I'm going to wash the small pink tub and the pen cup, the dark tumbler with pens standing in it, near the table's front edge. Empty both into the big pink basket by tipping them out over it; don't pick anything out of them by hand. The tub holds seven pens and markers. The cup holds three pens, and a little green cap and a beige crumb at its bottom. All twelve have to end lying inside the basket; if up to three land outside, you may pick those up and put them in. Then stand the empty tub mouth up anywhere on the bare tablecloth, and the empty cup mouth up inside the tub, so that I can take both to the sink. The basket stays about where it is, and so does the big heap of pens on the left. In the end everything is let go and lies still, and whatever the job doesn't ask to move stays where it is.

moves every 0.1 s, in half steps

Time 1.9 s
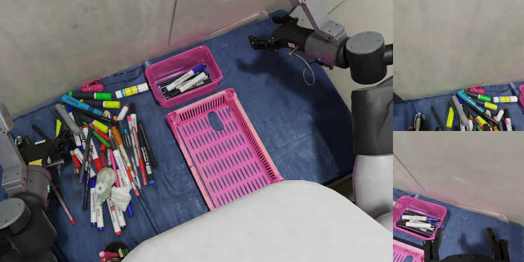C571 R536670369446557562575498566070e585664256 L418675308479561576596497529070e452663185

R491510496499490497500
R481518493500480496500
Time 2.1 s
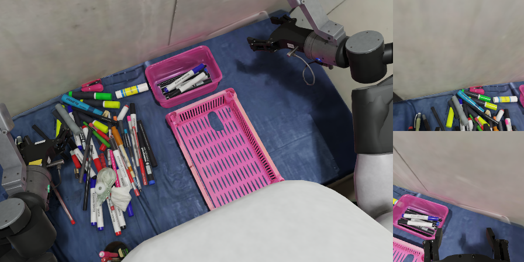C571 R535671369444557560571498570070e586664257 L418675308479561576596497529070e452663185

R465538486497460492489
R450552479496444489489
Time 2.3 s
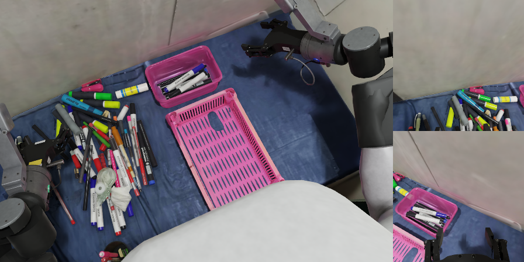C571 R530675367436559549558497581065e590662261 L418675308479561576596497529070e452663185

R449560481496440485483
R449560481496440485489
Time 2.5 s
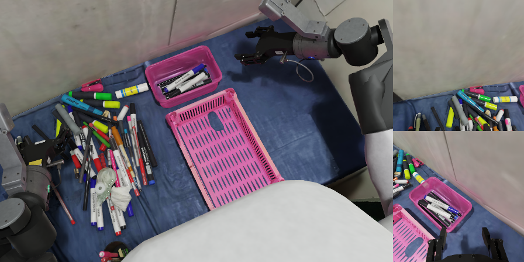C571 R524682364429563533539496592055e594658268 L418675308479561576596497529070e452663185

R447558482497438488485
R448556485497438488490e512446603
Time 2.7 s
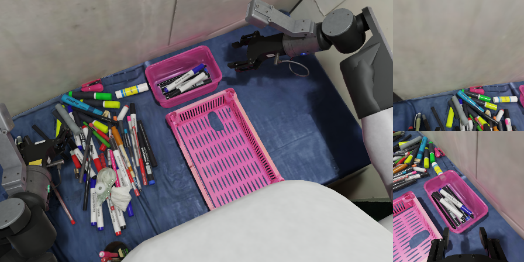C571 R518688361426566515516496599046e595654277 L418675308479561576596497529070e452663185

R448554485497440488485e494442608
R453556487499440484490
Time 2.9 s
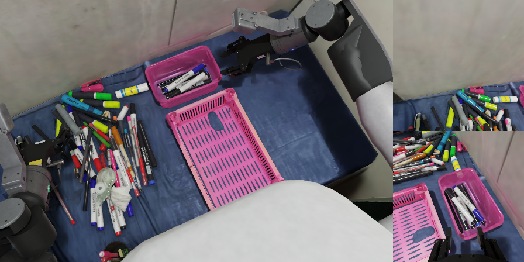C571 R513694359428570498494496600038e594649287 L418675308479561576596497529070e452663185

R449550487498442486486
R445540490498448490491
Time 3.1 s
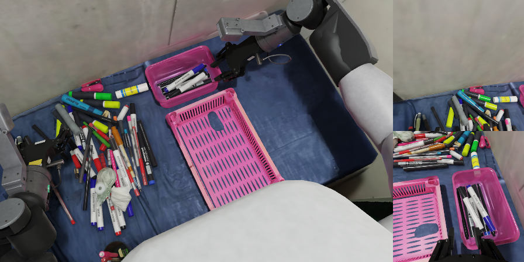C571 R508700356433572483473498596030e588645296 L418675308479561576596497529070e452663185

R462526496499464493492
R482518501499478493500e469452552
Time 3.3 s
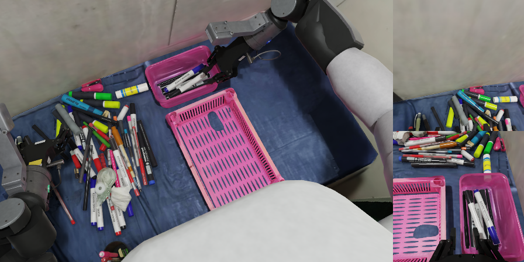C571 R505702355437573475463500593025e583641302 L418675308479561576596497529070e452663185

R492506503500490496500
R502502505
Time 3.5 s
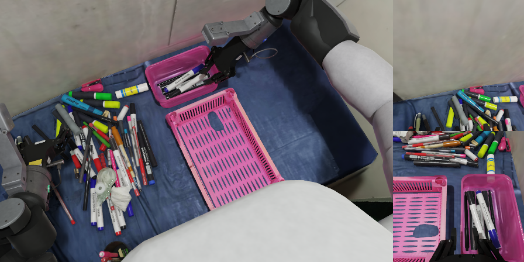C571 R504703355438574473460500592024e582638305 L418675308479561576596497529070e452663185

R500498504
hold
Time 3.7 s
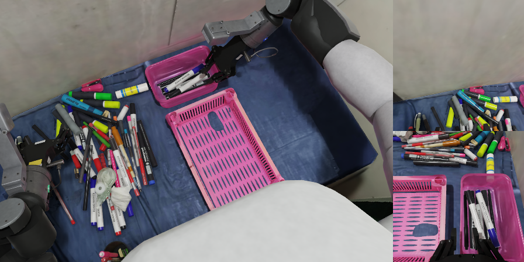C571 R504703356439574473460500592024e582638305 L418675308479561576596497529070e452663185

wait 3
R489510495
R478520490
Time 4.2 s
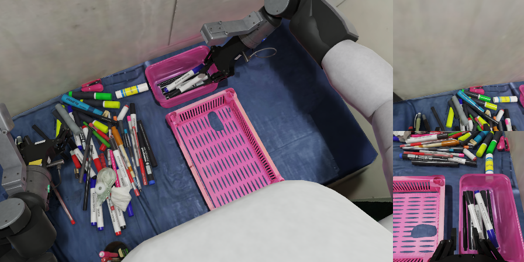C571 R503704356439574474460500592024e581638305 L418675308479561576596497529070e452663185

R464538479
R454552475e474504503
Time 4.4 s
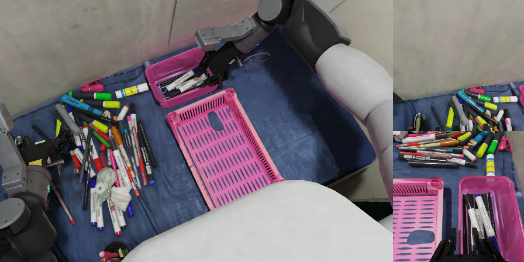C571 R498708354438574474461499592024e579639305 L418675308479561576596497529070e452663185

R459552474e473502505
R476548485
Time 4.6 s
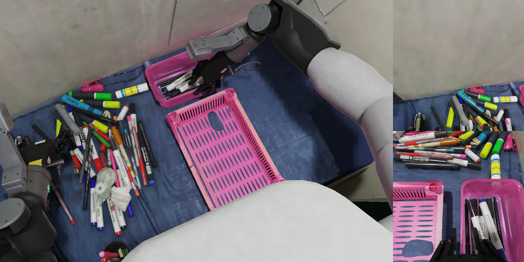C571 R495713352439574473460500592024e576640305 L418675308479561576596497529070e452663185

R484530492
R490518493
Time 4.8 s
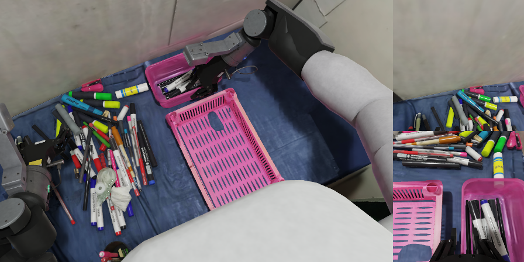C571 R494716351439574473460500592024e574640305 L418675308479561576596497529070e452663185

R496508498
hold
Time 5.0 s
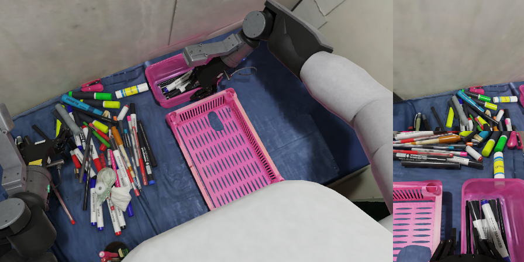C571 R493717351439574473460500592024e574640305 L418675308479561576596497529070e452663185

hold
hold
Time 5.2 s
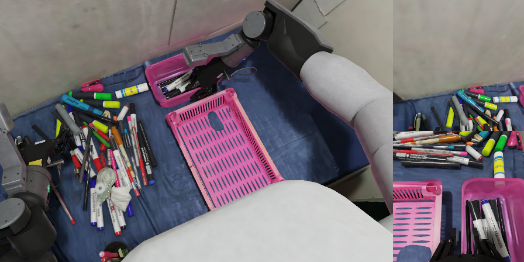C571 R493717351439574473460500592024e574640305 L418675308479561576596497529070e452663185

hold
R498500499502498501476
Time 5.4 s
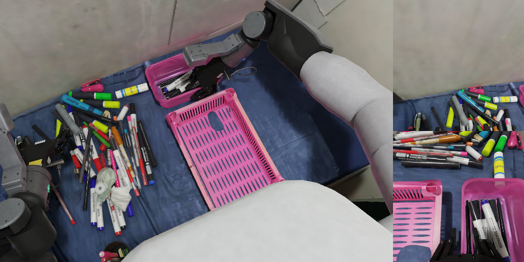C571 R493717351439574473460500592019e574640305 L418675308479561576596497529070e452663185

R500500500500498500476
R500498500500500500487
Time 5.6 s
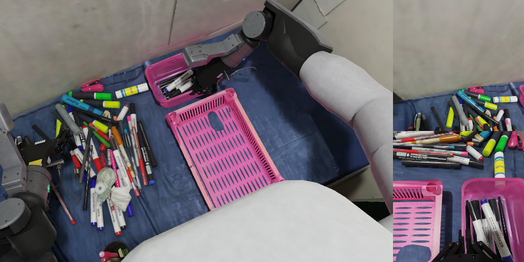C571 R493717351439574473459500591002e574640305 L418675308479561576596497529070e452663185

hold
hold
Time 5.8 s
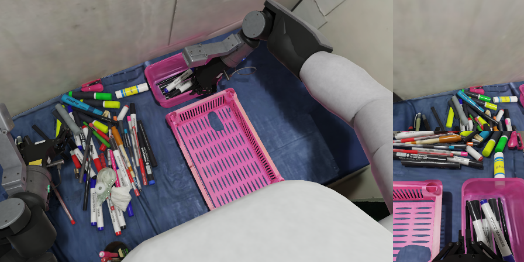C571 R493717351439574473459500591002e574640305 L418675308479561576596497529070e452663185

hold
R502482496
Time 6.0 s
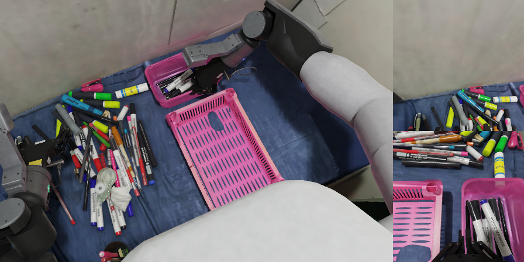C571 R493716351439575473460500591002e575640305 L418675308479561576596497529070e452663185

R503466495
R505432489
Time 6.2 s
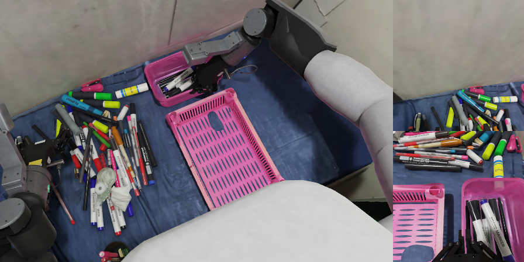C571 R494712350439574473460500592001e578640304 L418675308479561576596497529070e452663185

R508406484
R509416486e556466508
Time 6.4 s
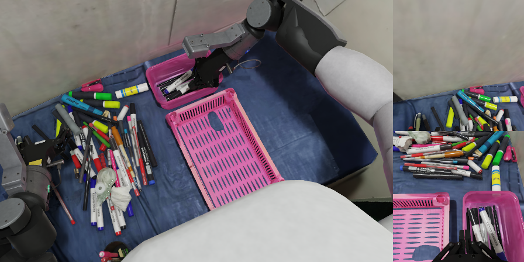C571 R494702348438574473460500592000e583638304 L418675308479561576596497529070e452663185

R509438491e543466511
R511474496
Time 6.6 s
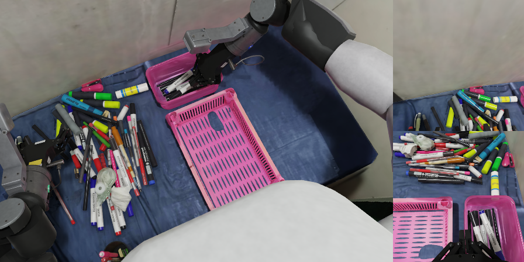C571 R495697347438574473460500592000e587635305 L418675308479561576596497529070e452663185

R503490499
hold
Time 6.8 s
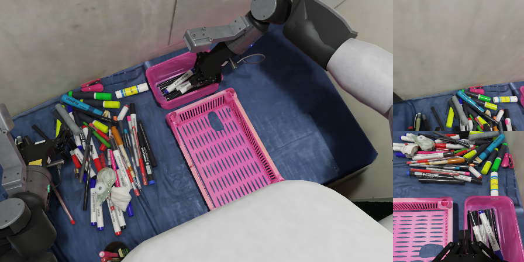C571 R495696347439574473460499592000e588634305 L418675308479561576596497529070e452663185

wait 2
R501514503500500500519
R500526504500500500519
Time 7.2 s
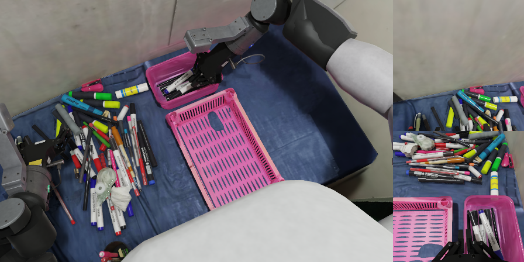C571 R495699348438574474460499591016e586635306 L418675308479561576596497529070e452663185

R498550508498500499516
R496566509
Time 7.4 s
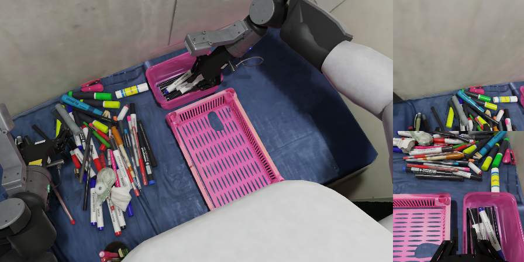C571 R495703349439574473459499591019e584636306 L418675308479561576596497529070e452663185

R497566507e465504510
R496556505e469500510
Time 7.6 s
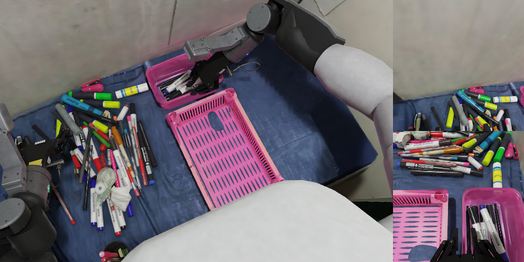C571 R494710349438574473460500591019e581636306 L418675308479561576596497529070e452663185

R501548503
R498542499
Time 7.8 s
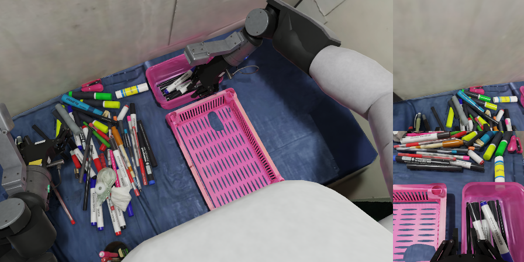C571 R494714350439574473459500591019e579637307 L418675308479561576596497529070e452663185

R500530500
R501522498
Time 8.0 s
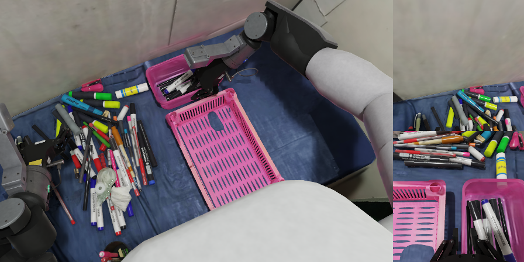C571 R494717350439574473460500591019e577638306 L418675308479561576596497529070e452663185

R500510500
R499504497
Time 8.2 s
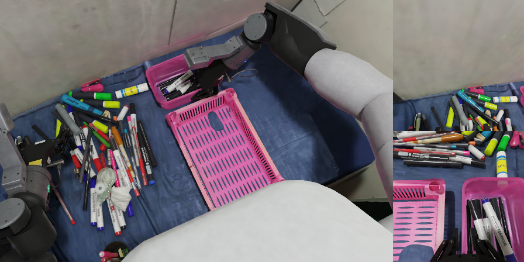C571 R494717350439574473460500591019e576638306 L418675308479561576596497529070e452663185

R501502498
hold
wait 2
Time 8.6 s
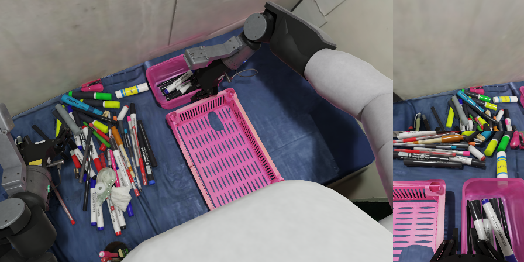C571 R494717350439574473460500591019e576638306 L418675308479561576596497529070e452663185

R502502501500500500481
R502502501500500500482
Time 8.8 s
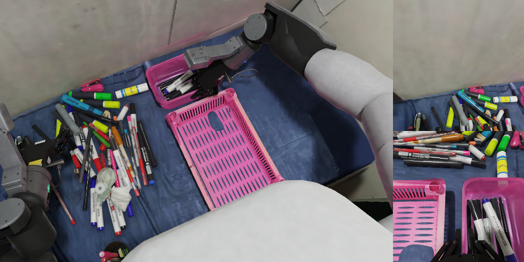C571 R494717350439574473460500591006e576638306 L418675308479561576596497529070e452663185

R500502500500500500490
hold
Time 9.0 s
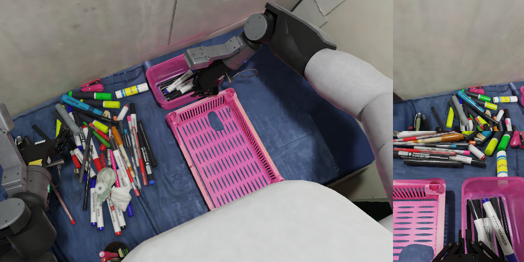C571 R494717350439574473460500591002e576638306 L418675308479561576596497529070e452663185

hold
hold
R499492497
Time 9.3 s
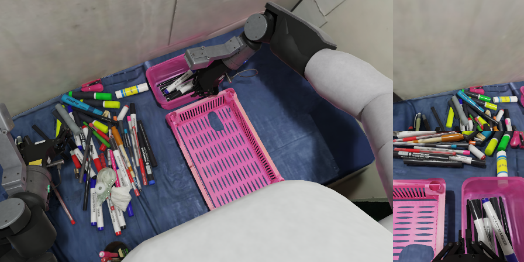C571 R494717349439574473460500591002e577638306 L418675308479561576596497529070e452663185

R500486496
R504464491
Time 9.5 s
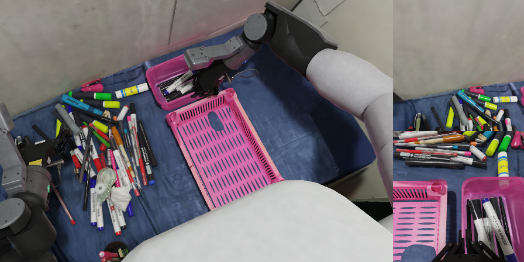C571 R494716349439574473460500591002e579637306 L418675308479561576596497529070e452663185

R505446489
R507428485
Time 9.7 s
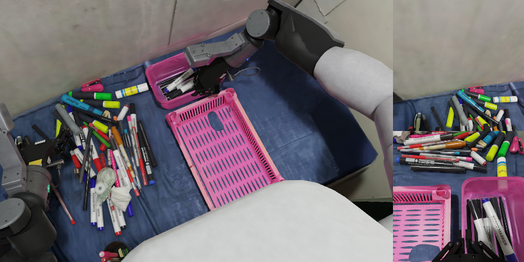C571 R495710347439574473460500592002e583636306 L418675308479561576596497529070e452663185

R509418480
R509430485e548464505
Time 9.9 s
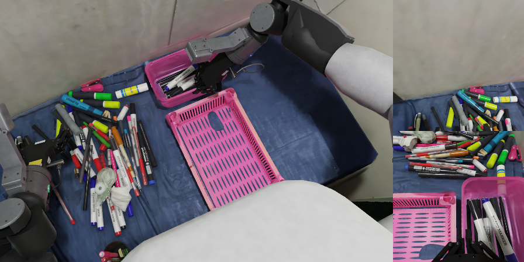C571 R496703345439574473460501592002e588634306 L418675308479561576596497529070e452663185

R508446488e534466507
R506472496
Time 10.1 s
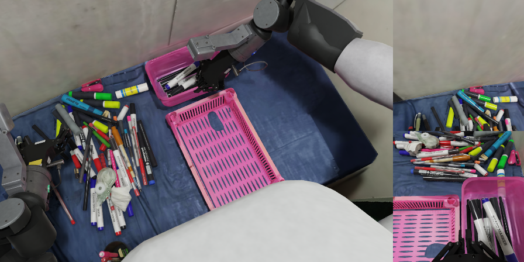C571 R497699344439574473460500592002e591631306 L418675308479561576596497529070e452663185

R500486500
R499496502
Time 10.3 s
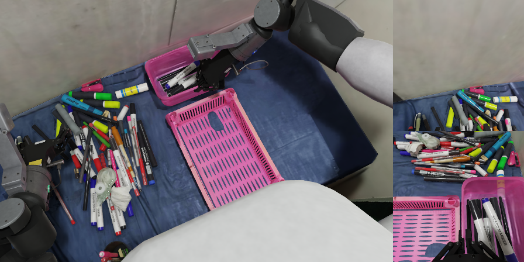C571 R497698344439574473459500591002e592630306 L418675308479561576596497529070e452663185

R499496502
R499496502
R499494502
R499494502
R499496502
R497496501
R497496501
R497496501
R497496501
R497494501
R496492489495508502499
R493492477492518503499
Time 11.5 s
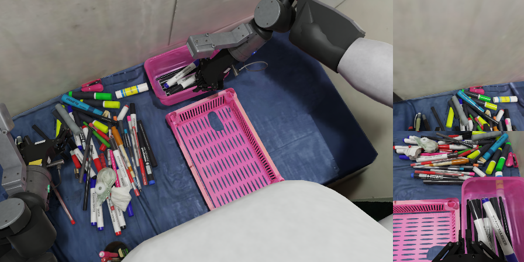C571 R496697343437573474464502593002e594630305 L418675308479561576596497529070e452663185

R491490452486536502499
R488486431479548503499
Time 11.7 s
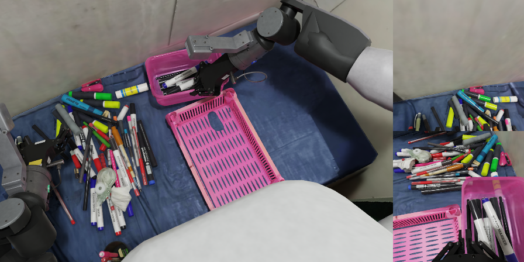C571 R494695339432571481479507598002e599631301 L418675308479561576596497529070e452663185

R490488416476552504499
R491490414477552502499
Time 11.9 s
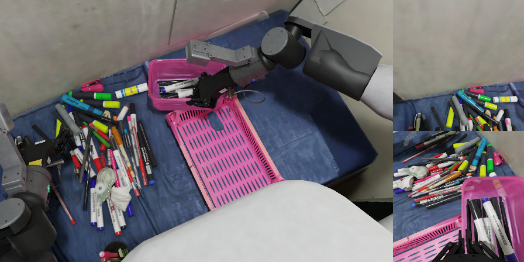C571 R492694332428569490500515599002e606632296 L418675308479561576596497529070e452663185

R492490413475552502499
R488486413476552504499
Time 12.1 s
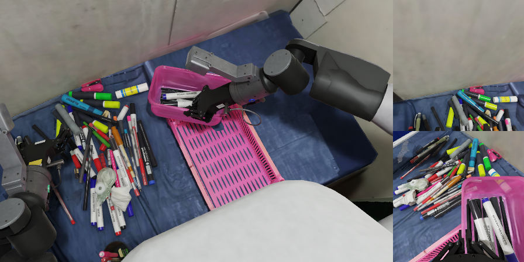C571 R491692325426567499520523595002e610634289 L418675308479561576596497529070e452663185

R488488413476552504499
R485488409473552505499
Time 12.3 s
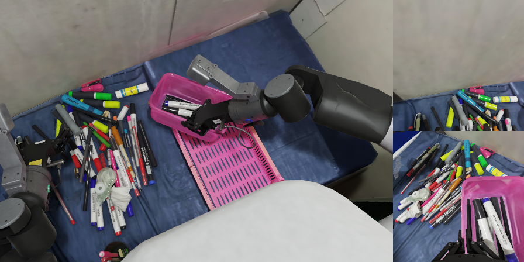C571 R490691317426567509538531587002e613639281 L418675308479561576596497529070e452663185

R483486408473554505499e496570390
R482484410474554508499e481576374
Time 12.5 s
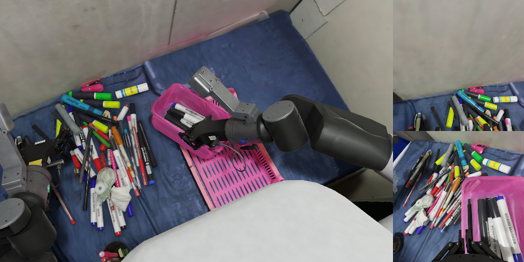C571 R488690310428567519554537575002e612645271 L418675308479561576596497529070e452663185

R481480412473552512499
R484482420471548511499
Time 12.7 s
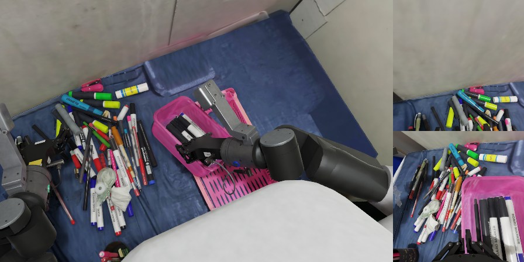C571 R487688303430567526566545560002e610651259 L418675308479561576596497529070e452663185

R493482444469534519499
R501482465469524530499
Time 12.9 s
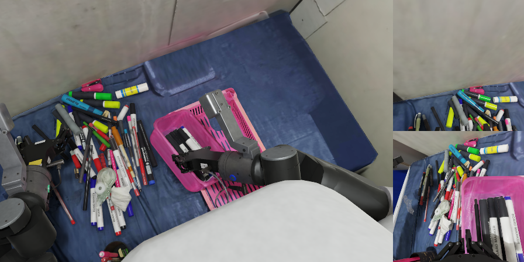C571 R486686297427563526567557547002e609652252 L418675308479561576596497529070e452663185

R520490500471514533499
R526492510472506538499
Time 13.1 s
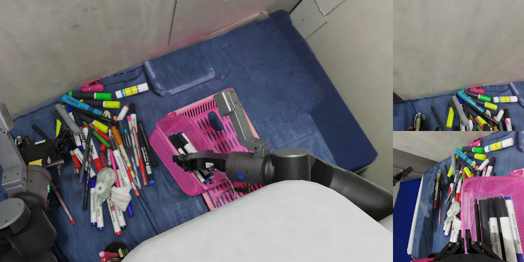C571 R487683297417552521556574536002e614648248 L418675308479561576596497529070e452663185

R537496526472506536499
R537496524472504538499
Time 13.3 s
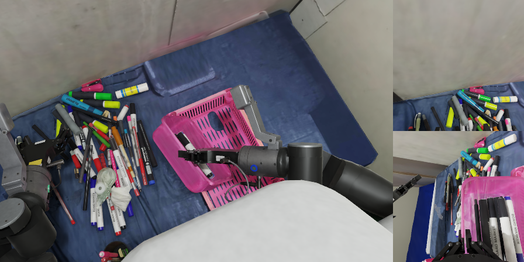C571 R489682299412544518548583529002e617645246 L418675308479561576596497529070e452663185

R539496529472504538499e517480477
R543498531472504538499e507490479
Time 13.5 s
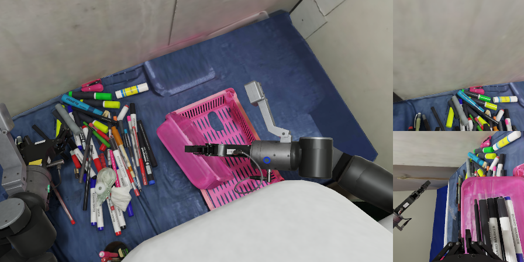C571 R493681301407533514535592519002e619644245 L418675308479561576596497529070e452663185

R544496534471506539499
R545496532471506539499
